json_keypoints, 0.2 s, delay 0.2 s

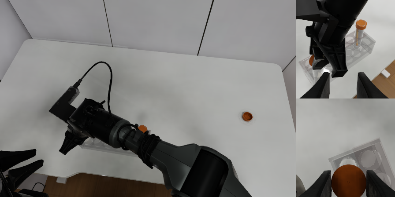R 225 186 141, 16 38 -91, 92 -39 0, 34. L 100 218 273, 64 -57 -51, -66 -76 2, 26. Camera 19 -49 749, 49 6 -87, 13 -99 0
{"right": {"points": [205.1, 140.7, 250.4, 199.9, 196.5, 140.9, 249.2, 175.5, 141.0]}, "left": {"points": [23.3, 286.2, 334.7, 85.4, 200.7, 273.5, 115.2, 235.0, 272.6]}}

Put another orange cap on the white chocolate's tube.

{"right": {"points": [199.5, 123.3, 243.6, 201.8, 189.6, 140.8, 245.9, 170.7, 140.8]}, "left": {"points": [23.4, 286.1, 334.6, 85.2, 200.3, 273.4, 115.6, 235.3, 272.5]}}
